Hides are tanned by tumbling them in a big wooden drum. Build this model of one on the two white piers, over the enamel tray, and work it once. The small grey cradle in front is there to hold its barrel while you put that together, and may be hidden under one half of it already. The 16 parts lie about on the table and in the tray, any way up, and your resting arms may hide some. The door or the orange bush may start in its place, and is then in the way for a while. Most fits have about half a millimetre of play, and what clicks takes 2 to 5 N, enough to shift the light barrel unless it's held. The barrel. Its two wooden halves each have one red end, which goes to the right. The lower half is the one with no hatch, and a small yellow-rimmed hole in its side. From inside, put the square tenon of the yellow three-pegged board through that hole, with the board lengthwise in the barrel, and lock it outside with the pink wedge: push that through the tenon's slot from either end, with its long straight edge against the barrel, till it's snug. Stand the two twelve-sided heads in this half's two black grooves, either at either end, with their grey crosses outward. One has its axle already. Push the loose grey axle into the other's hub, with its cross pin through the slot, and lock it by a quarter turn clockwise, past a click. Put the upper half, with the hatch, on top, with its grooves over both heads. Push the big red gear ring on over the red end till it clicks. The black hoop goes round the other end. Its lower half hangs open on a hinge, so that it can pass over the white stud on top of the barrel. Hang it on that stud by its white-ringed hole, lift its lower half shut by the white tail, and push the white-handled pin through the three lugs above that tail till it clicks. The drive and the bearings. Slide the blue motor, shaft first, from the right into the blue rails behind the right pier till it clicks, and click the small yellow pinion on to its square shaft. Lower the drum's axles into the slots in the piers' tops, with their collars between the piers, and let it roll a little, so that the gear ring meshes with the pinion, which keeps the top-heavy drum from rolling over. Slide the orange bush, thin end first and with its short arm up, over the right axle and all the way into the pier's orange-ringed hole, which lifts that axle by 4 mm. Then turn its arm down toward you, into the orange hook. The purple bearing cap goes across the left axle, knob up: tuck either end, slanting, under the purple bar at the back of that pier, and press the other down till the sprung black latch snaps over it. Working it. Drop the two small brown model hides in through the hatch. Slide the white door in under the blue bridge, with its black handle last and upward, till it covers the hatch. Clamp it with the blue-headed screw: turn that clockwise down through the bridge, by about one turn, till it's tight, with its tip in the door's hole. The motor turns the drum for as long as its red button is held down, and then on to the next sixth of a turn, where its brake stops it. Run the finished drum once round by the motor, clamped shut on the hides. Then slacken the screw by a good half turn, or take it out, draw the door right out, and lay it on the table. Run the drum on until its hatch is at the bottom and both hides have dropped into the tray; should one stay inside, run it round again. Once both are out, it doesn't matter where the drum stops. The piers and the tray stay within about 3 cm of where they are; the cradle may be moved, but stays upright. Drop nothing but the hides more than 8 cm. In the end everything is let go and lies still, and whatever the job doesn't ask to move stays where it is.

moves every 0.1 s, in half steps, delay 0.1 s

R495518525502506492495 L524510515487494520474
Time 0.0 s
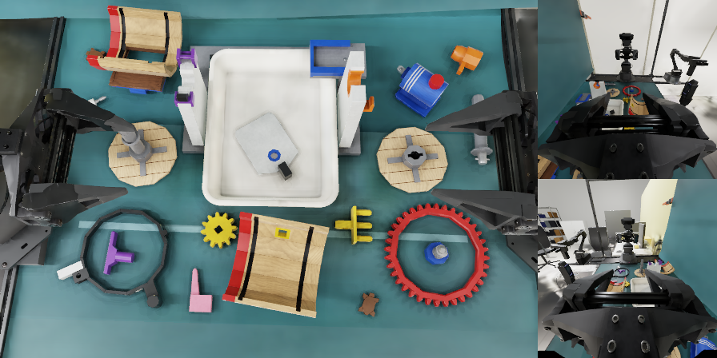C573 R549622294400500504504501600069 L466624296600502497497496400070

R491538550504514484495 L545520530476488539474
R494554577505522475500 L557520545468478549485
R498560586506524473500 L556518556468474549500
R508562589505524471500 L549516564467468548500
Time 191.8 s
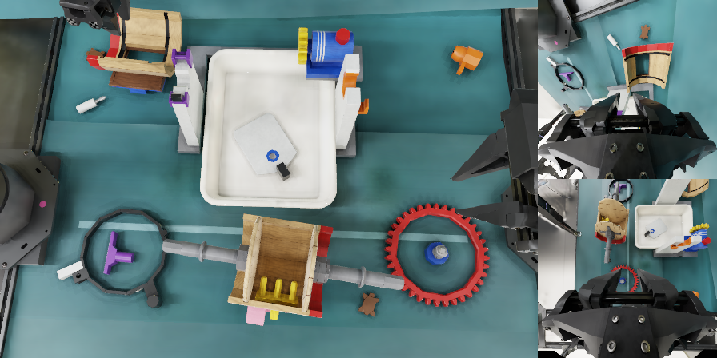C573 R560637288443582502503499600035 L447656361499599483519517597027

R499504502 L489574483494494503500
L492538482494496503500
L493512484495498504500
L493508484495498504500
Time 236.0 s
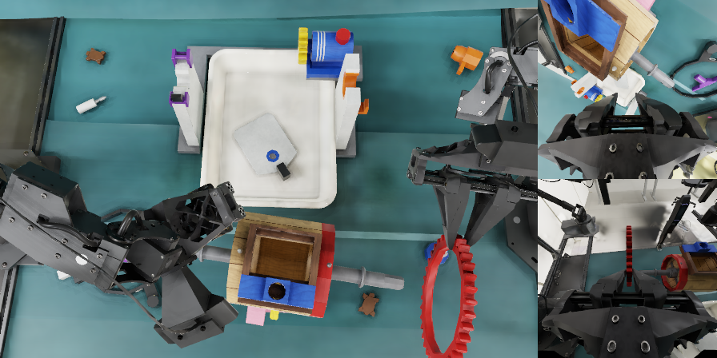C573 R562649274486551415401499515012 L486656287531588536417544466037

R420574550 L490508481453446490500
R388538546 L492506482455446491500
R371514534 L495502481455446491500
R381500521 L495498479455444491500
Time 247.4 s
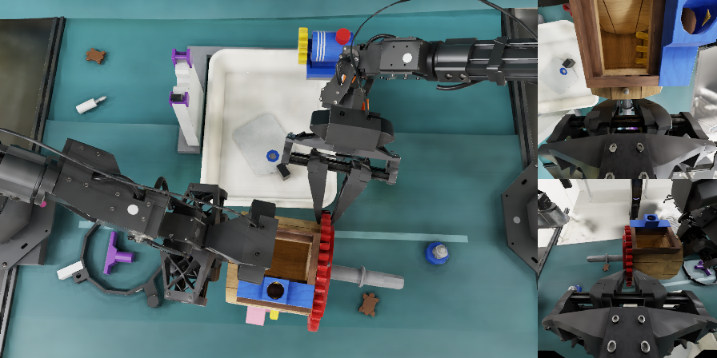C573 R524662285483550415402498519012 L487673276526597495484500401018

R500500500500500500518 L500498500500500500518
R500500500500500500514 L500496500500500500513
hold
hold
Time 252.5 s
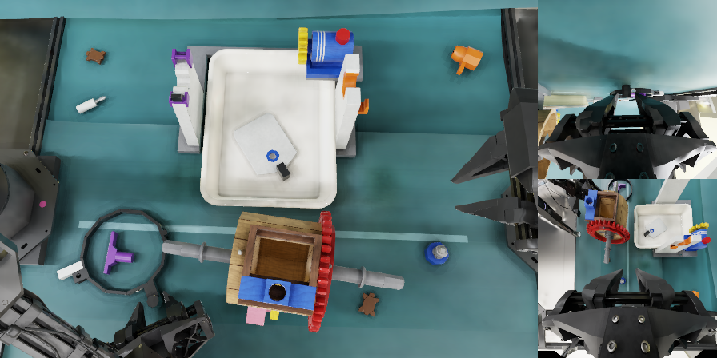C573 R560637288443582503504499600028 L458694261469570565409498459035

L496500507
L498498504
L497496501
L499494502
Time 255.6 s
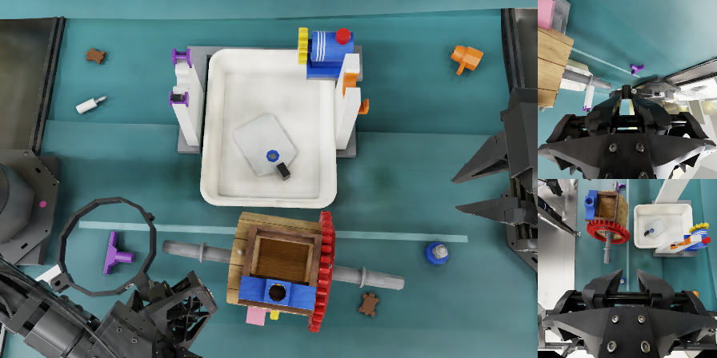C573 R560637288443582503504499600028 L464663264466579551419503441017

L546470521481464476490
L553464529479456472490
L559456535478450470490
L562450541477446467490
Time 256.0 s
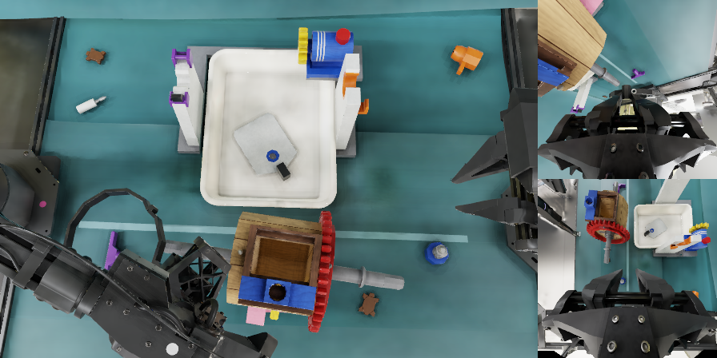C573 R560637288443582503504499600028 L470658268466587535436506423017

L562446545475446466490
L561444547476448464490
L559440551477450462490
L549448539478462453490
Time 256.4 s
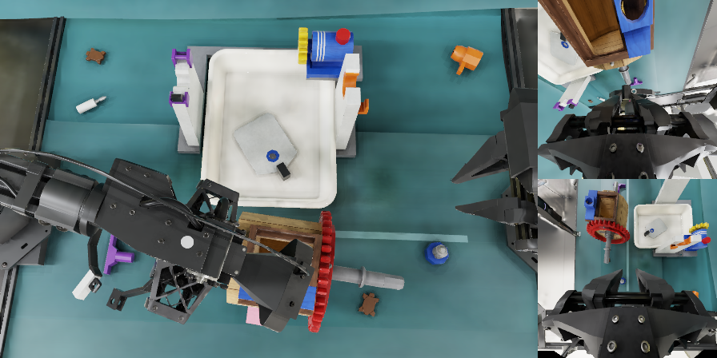C573 R560637288443582503504499600028 L479650276475596513466504406017

L540458527479474443490
L528476511482486437490
L519488503486494435490
L519496499487498433490
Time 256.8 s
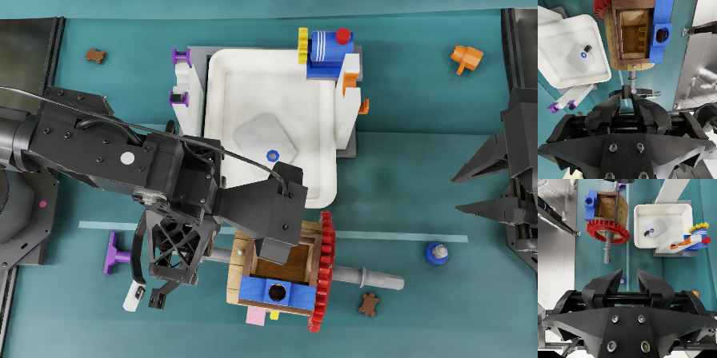C573 R560637288443582503504499600028 L485643281508600500482501402017

L524498497489500432490
L527502497488500434490
L530504496488500434490
L524502497494500458490
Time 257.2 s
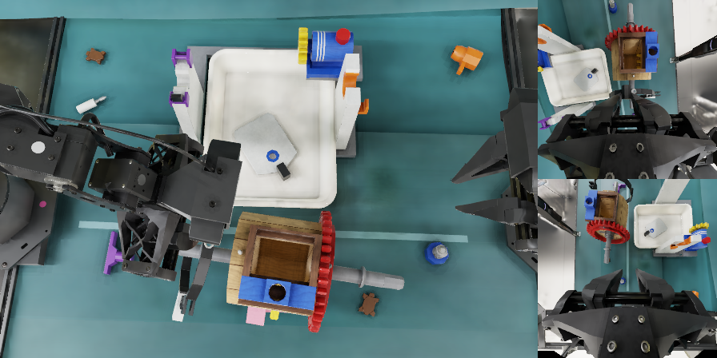C573 R560637288443582503504499600028 L487643280546588492483500401017

L517502498497500480490
L512504500
L510504499
L512504500
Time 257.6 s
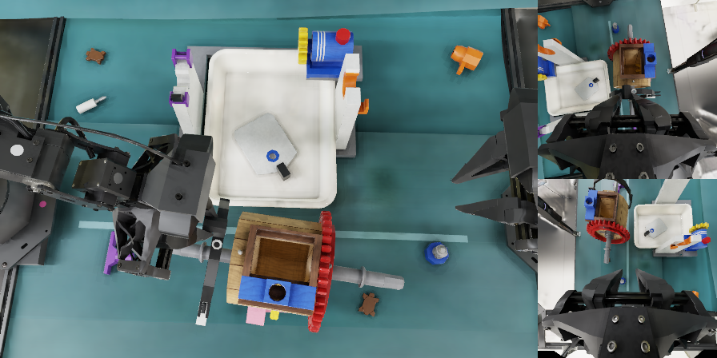C573 R560637288443582503504499600028 L488642280557581490484500401017

L512504500
L510504499
L507502499
L504500500
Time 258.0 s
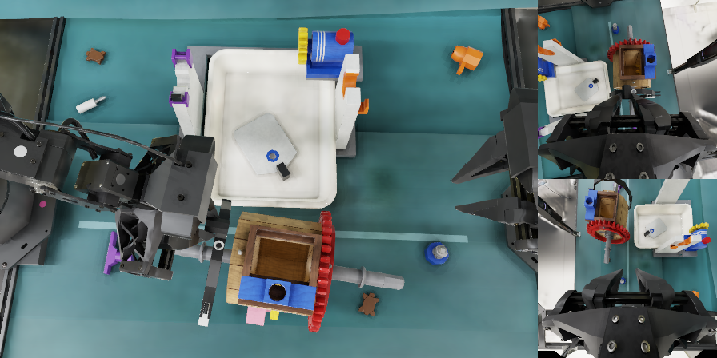C573 R560637288443582503504499600028 L488643280557581490484500401017

L504498500
L504498500
L504496500
L502496501
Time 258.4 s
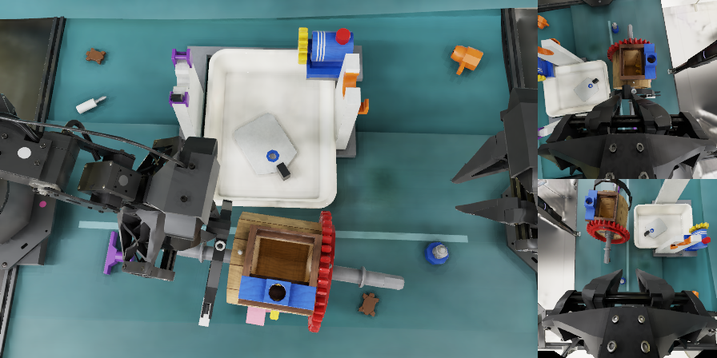C573 R560637288443582503504499600028 L489644280557581490484500401017

L502496501
L502496501
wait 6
L509498496
L519498495502500501490
L523500492504500502490
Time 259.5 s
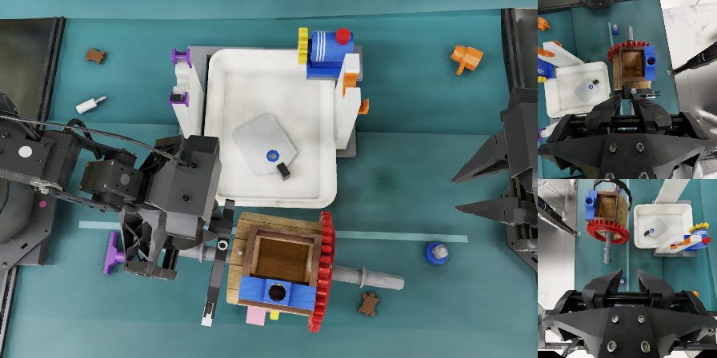C573 R560637288443582503504499600028 L490643280558581490483500401017

L520500493
L515500490504500502490
L513502489
L513508489
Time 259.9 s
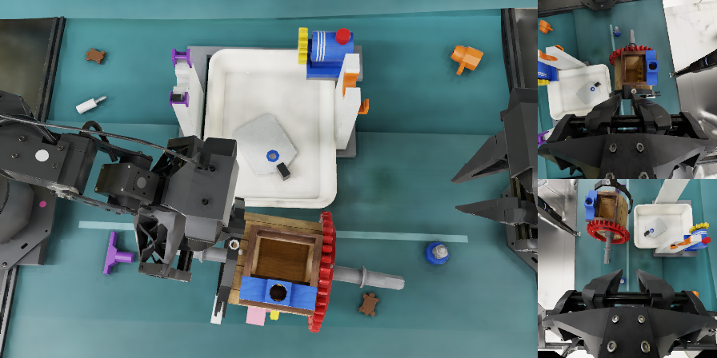C573 R560637288443582503504499600028 L493643280557582492484502401017

L508514493
L504514493
L501510494
L500508496
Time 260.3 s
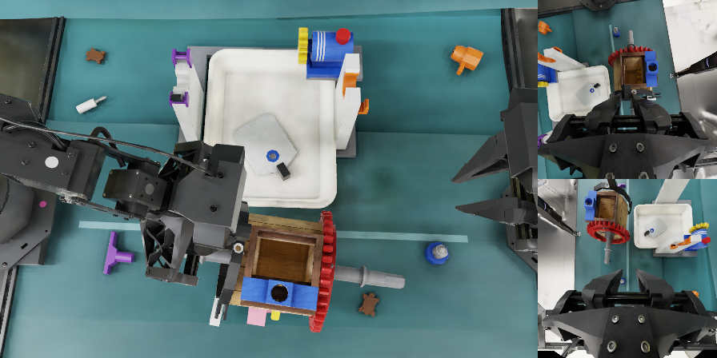C573 R560637288443582503504499600028 L495644279557582492484502401017

L497508496
L497508496
L497508496
L497508496
L496508498
L496508498
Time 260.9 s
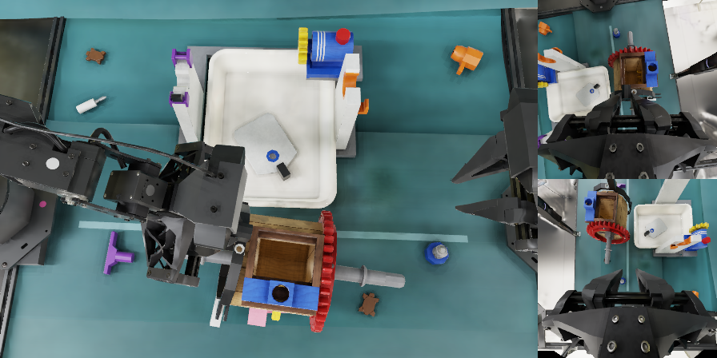C573 R560637288443582503504499600028 L495644279558581493484502401017

L496508498
L496506498
hold
hold
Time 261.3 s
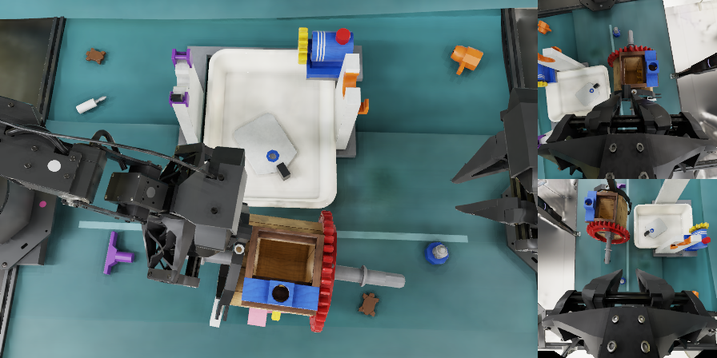C573 R560637288443582503504499600028 L495644279557582493484503401017

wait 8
L498502499500500496490
L497506501499500490490
L497506501499500486490
L496506503497500485490
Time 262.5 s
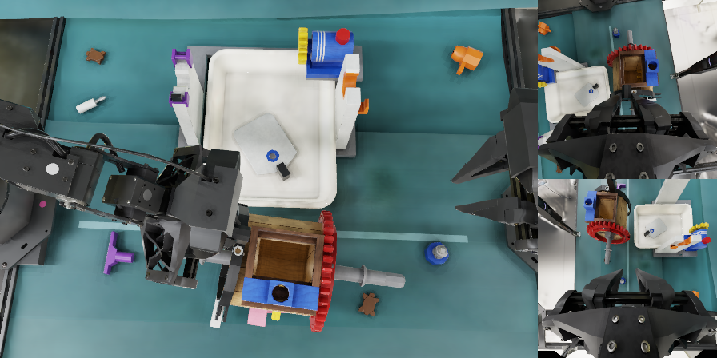C573 R560637288443582503504499600028 L494646279560580492484503401017

L499506502497498485490
L498508504498498487490
L498512504498498487490
L498512504498500487490
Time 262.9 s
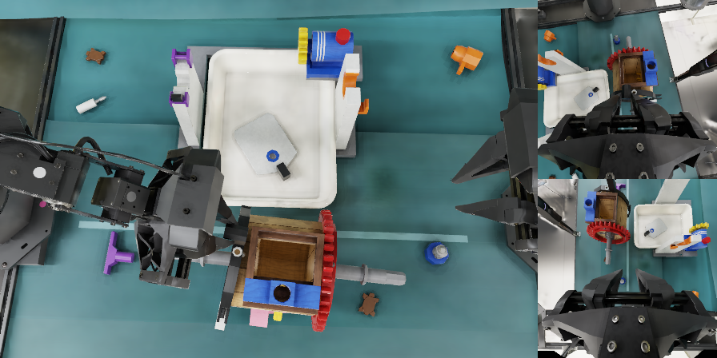C573 R560637288443582503504499600028 L494646279567574491484503401017

L498514504499500493490
L498512504
L500512504
L500512504
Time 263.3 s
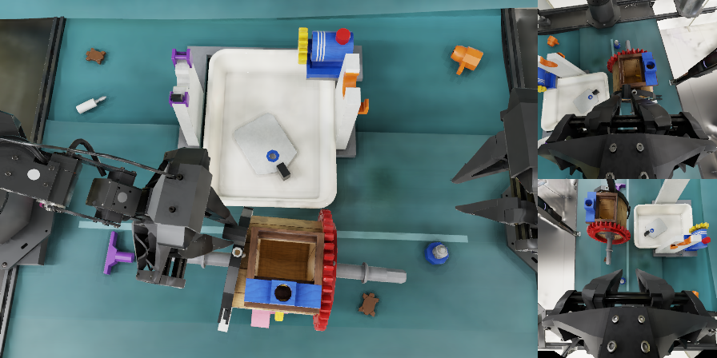C573 R560637288443582503504499600028 L494646279571570490484502401017

L500512504
L500512504
L498510504
L498510504
L499510502
L499510502
L499510502
L500516504
L500520504
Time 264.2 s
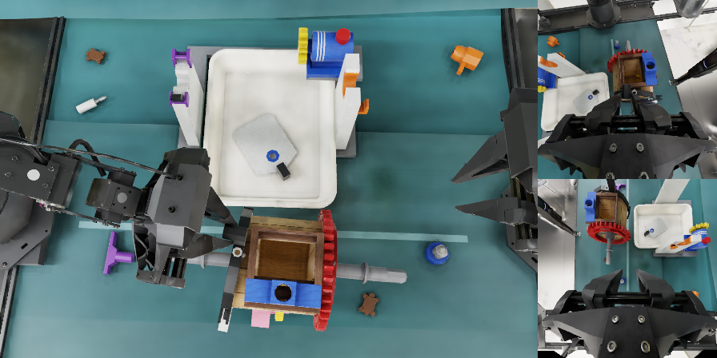C573 R560637288443582503504499600028 L494646279571570490484502401017

L499520502
L498518504
L498518504
L498518504
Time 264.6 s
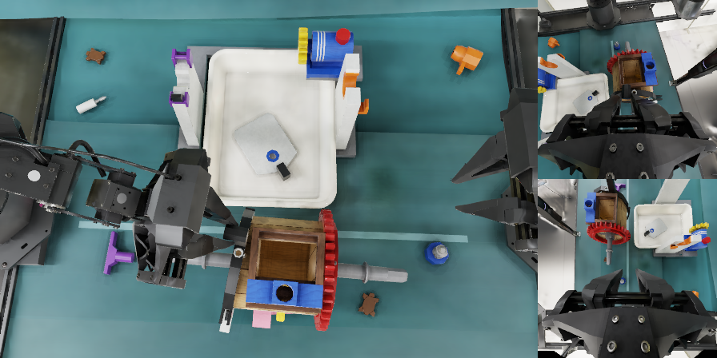C573 R560637288443582503504499600028 L494646278572569490484502401017

L496520503
L498518504
L498518504
L498518504
L497514501501494510490
L496508500504490514490
L496502498505488516490
L500498496506488515490
L500492496507488513490
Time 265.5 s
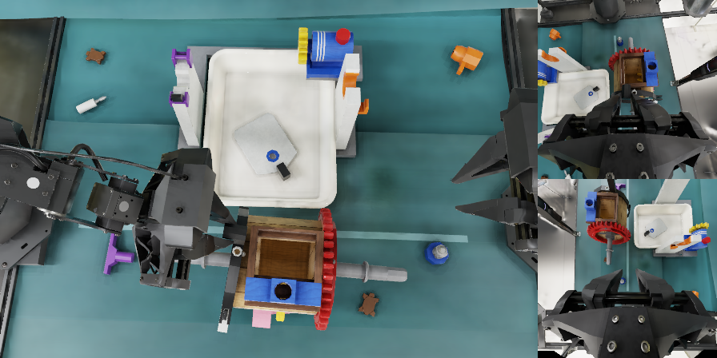C573 R560637288443582503504499600028 L494646279568573495491502400017

L499488493507490513490
L501490494504494509490
L506480497
L508480498
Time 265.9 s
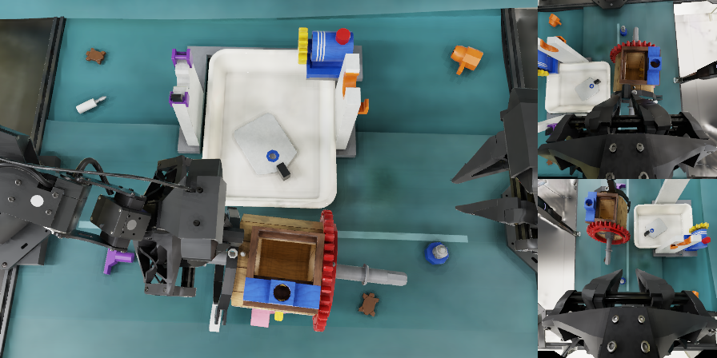C573 R560637288443582503504499600028 L492648278561579501496505400017

L508482498
L509480496
L509480496
L506486497
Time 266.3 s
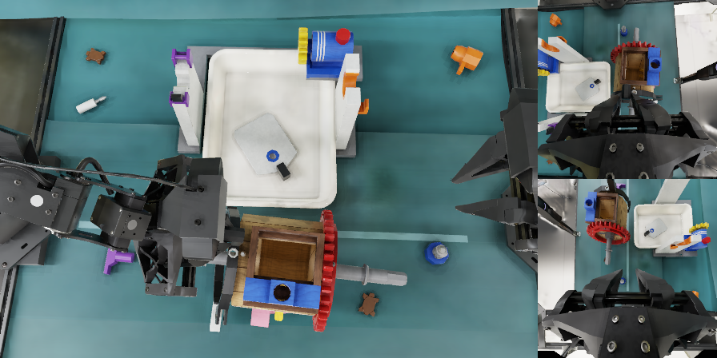C573 R560637288443582503504499600028 L493647278561579501496505400017

L503492499
L502496501
L502496501
L502496501
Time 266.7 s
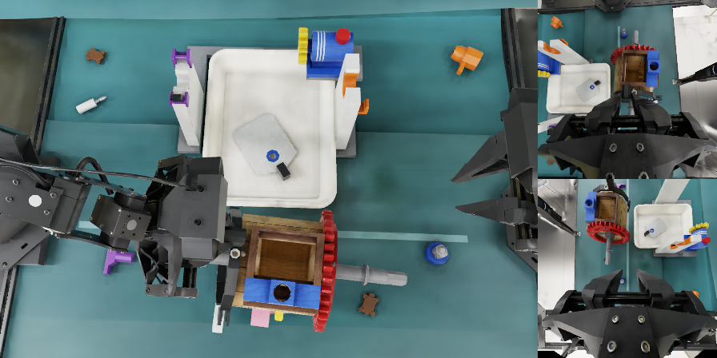C573 R560637288443582503504499600028 L493646278562578501496505400017

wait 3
L504498500501502498490
L509498500500504496490
L512498502500506496490
L513500501500506496490
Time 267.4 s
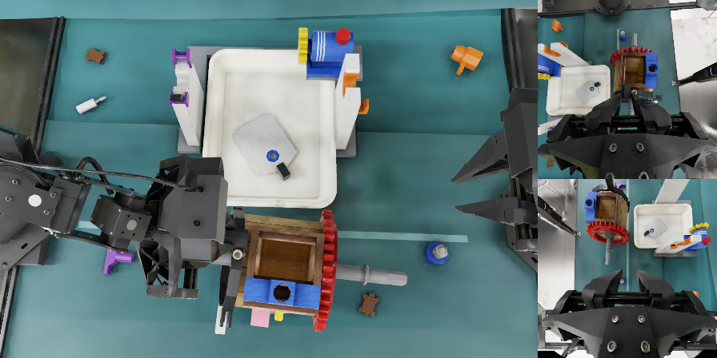C573 R560637288443582503504499600028 L494645277564577500495505400017

L510502503
L504504500
L503504499
L501506498
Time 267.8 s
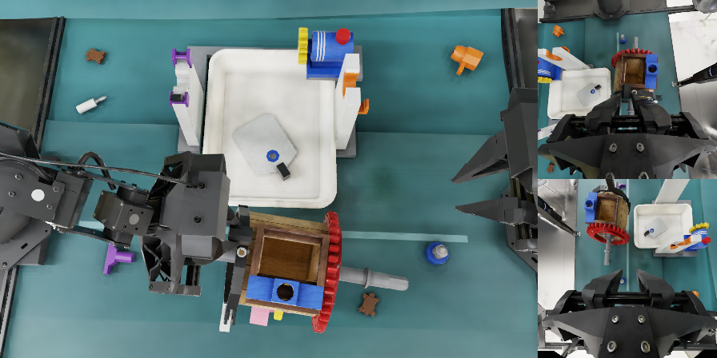C573 R560637288443582503504499600028 L495644278565576499493505400017

L503506499
L503506499
L501504498
hold
L499504497
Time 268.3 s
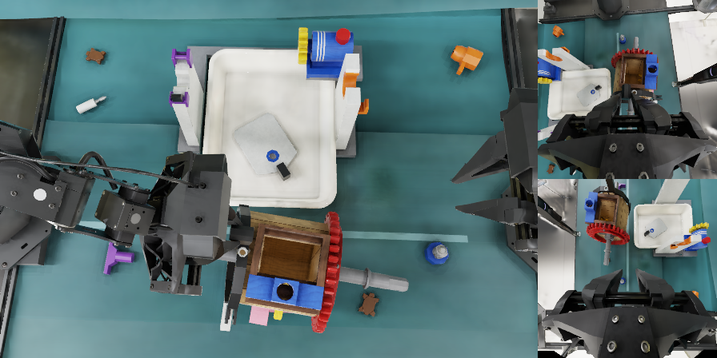C573 R560637288443582503504499600028 L496645278565576499493505400017

hold
L500504500
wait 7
L497504501500500496490
L497506501499500490490
L493510501499500486490
L493508501500502484490
L491510500501502487490
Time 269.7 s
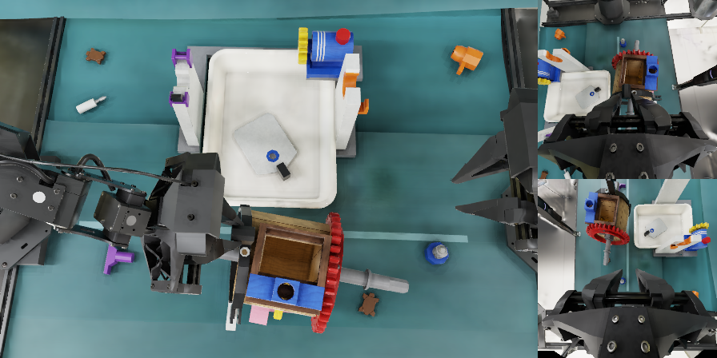C573 R560637288443582503504499600028 L496645278570572498494504400017

L492514498502504488490
L490516497501502489490
L490518497501502489490
L490518497503504495490
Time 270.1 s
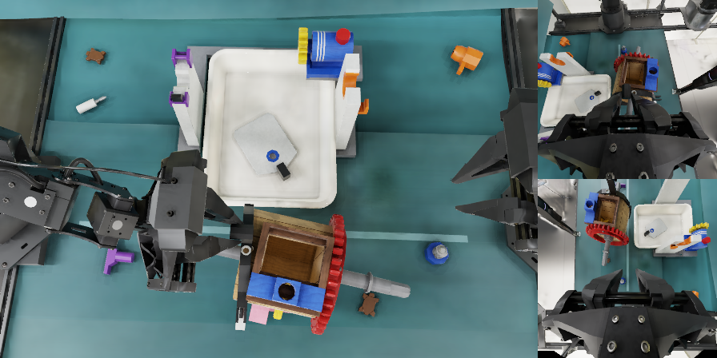C573 R560637288443582503504499600028 L496646279576565498495503400017

L490518497504504500490
L492516498504502505490
L492516498504502505490
L490516497503502504490
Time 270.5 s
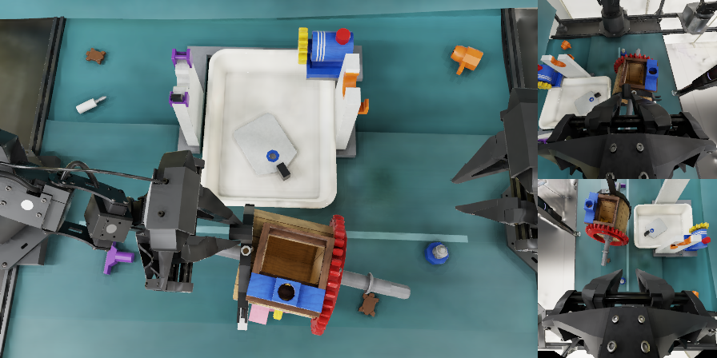C573 R560637288443582503504499600028 L496646279578562497494503400017

L490516497504502505490
L492516498
L492518498503502506490
L492516498
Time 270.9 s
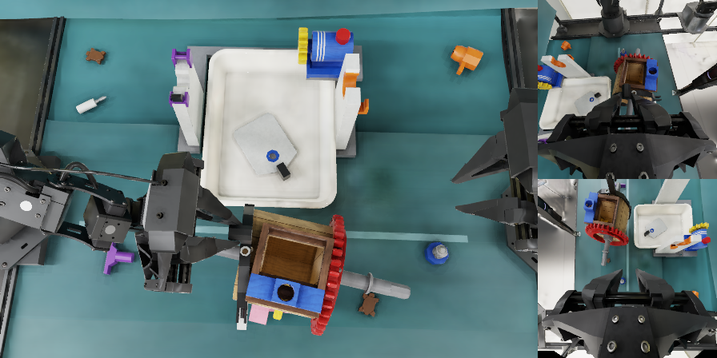C573 R560637288443582503504499600028 L496646279578562497494503400017

L494516499
L494520499
L495524502
L496524500
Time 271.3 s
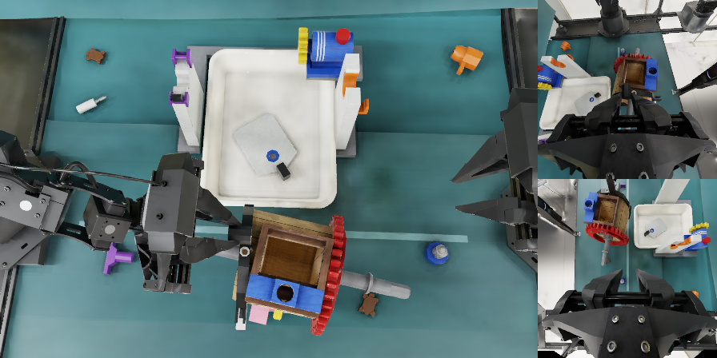C573 R560637288443582503504499600028 L495646278578562497493504400017

L496524500
L494524499502500505490
L494524499502500505490
L494524499502500505490
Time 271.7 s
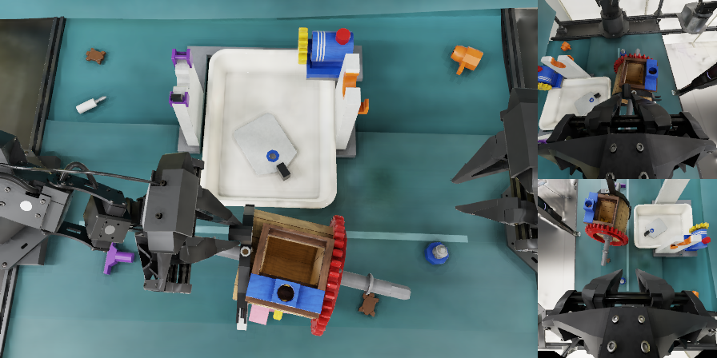C573 R560637288443582503504499600028 L496646278579562497494503400017

L493524501503500506490
L493524501503500506490
L494524499503500506490
L496518500502508513490
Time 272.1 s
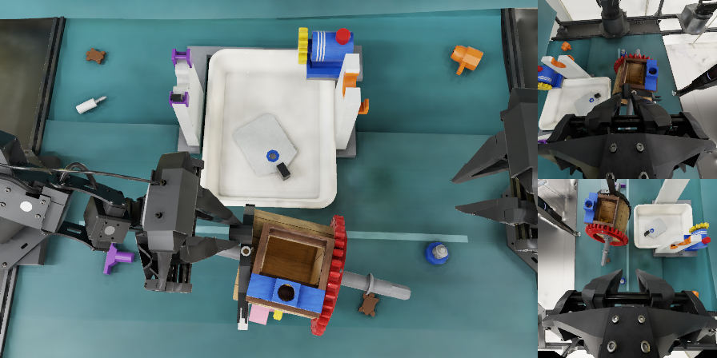C573 R560637288443582503504499600028 L496646279579561497494503400017

L499512502502514517490
L504508505500514521490
L508504507497512521490
L510498508496512520490
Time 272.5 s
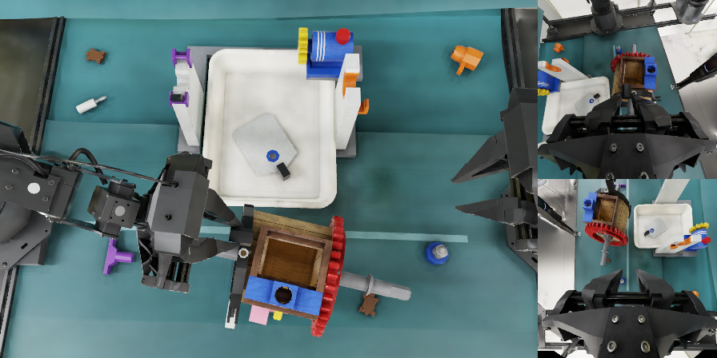C573 R560637288443582503504499600028 L496646278574567491484505401017

L511492509497514519490
L507496508497508514490
L504496505497502505490
L502498505
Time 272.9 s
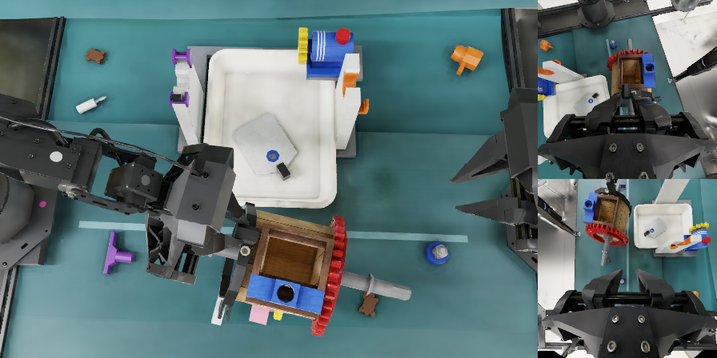C573 R560637288443582503504499600028 L497645279566573486477502403017

L502498505
L502498505
L502498505
L501498503
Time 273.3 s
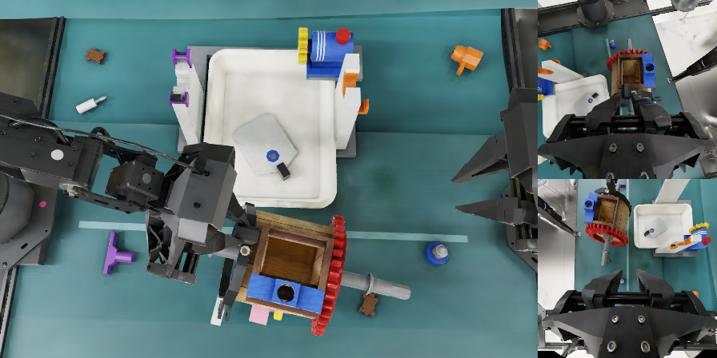C573 R560637288443582503504499600028 L497645279566574485477502403017

L503498504
L501496503
hold
hold
